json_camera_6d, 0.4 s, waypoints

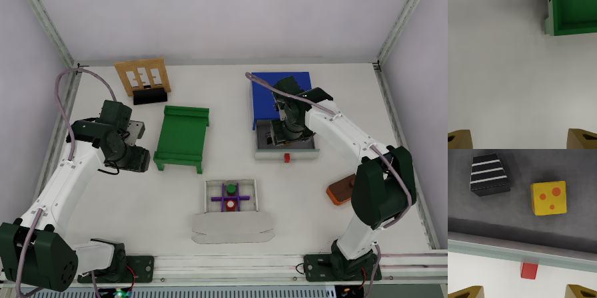R 183 -32 970, 1 26 96, 98 -18 3, 38. L -246 36 904, 6 26 97, 99 14 -9, 47. Camera 954, -1 -50 -87
{"right": {"position": [0.183, -0.032, 0.970], "rotation": [-0.178, -0.949, 0.261, 0.984, -0.175, 0.033], "gripper": 0.038}, "left": {"position": [-0.246, 0.036, 0.904], "rotation": [0.158, -0.957, 0.244, 0.986, 0.138, -0.095], "gripper": 0.047}}

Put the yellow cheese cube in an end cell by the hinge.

{"right": {"position": [0.202, -0.068, 1.001], "rotation": [-0.233, -0.937, 0.259, 0.971, -0.211, 0.111], "gripper": 0.037}, "left": {"position": [-0.246, 0.036, 0.904], "rotation": [0.158, -0.957, 0.242, 0.986, 0.139, -0.096], "gripper": 0.048}}
